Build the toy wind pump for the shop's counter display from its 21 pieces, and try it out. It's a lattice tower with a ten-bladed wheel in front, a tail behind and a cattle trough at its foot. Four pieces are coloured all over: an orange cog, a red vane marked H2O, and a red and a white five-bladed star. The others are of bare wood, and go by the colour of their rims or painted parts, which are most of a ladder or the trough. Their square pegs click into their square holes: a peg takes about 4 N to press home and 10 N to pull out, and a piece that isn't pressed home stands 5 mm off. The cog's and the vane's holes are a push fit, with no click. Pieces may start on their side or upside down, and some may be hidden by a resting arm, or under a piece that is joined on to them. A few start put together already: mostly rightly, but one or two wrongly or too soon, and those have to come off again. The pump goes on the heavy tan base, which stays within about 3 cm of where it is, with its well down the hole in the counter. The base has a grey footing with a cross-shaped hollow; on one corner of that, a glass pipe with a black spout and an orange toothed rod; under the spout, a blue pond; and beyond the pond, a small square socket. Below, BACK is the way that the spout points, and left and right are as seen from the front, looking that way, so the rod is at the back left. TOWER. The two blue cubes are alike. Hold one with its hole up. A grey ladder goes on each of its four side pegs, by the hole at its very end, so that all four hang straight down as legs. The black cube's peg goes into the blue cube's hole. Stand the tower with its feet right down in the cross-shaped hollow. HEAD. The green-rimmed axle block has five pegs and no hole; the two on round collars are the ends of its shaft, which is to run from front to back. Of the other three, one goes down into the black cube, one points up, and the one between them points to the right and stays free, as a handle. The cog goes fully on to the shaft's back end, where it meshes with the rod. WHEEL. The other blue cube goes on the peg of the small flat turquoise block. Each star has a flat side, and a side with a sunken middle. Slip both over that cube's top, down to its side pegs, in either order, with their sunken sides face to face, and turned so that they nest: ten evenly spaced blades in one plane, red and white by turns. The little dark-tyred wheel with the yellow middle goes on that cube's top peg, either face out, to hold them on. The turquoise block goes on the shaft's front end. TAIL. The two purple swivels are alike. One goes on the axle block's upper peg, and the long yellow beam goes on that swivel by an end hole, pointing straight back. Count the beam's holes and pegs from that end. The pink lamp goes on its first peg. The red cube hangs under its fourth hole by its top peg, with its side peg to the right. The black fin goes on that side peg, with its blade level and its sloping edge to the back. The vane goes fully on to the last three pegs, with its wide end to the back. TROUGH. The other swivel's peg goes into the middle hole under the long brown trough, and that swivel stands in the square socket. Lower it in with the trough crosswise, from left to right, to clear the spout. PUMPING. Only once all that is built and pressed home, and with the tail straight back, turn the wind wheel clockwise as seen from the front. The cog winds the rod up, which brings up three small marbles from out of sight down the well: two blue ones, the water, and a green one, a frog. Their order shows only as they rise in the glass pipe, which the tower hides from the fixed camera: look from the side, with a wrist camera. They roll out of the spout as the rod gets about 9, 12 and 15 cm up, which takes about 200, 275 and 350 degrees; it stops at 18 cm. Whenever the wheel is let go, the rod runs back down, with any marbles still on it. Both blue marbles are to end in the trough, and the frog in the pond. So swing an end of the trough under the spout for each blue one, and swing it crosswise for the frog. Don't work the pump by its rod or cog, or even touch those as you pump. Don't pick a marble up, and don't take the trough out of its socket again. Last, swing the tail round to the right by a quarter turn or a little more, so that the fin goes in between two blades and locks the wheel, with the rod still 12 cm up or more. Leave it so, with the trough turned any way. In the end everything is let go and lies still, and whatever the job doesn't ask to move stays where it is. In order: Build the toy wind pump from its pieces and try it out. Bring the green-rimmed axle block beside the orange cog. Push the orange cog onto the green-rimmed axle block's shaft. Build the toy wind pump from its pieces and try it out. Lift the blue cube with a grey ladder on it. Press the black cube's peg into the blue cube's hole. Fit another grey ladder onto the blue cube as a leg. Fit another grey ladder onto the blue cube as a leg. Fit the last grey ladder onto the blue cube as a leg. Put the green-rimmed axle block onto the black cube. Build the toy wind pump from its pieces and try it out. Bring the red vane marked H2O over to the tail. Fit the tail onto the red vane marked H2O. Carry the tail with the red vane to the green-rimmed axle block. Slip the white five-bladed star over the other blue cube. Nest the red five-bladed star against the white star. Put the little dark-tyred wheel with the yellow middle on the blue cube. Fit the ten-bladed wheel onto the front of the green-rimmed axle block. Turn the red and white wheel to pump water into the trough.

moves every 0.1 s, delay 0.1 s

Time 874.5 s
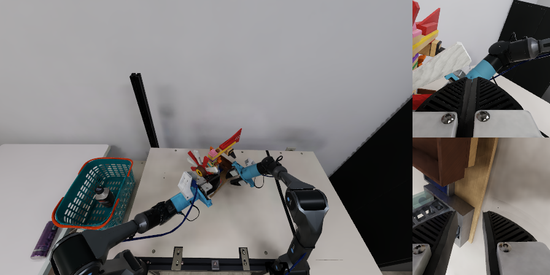C546 R539704369435574517565565461029 L518650340583494556550462422000

L504517497497502502500
L504528497496502504500
L503535498495502506500
L500536501496501506500
L497532503497500506500
